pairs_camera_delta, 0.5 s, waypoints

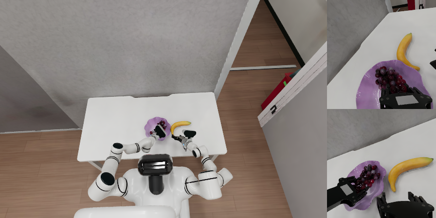R 106 216 1472, -36 -17 92, 92 12 39, 63. L -25 177 1501, 26 -19 95, 63 78 -1, 41. Camera 1468, -1 -50 -87

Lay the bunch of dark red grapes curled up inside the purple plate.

R: position x=+0 y=+0 z=+0 | L: position x=+2 y=+5 z=+1 rotation rx=+2.8 ry=-1.6 rz=+2.4 grip=-40
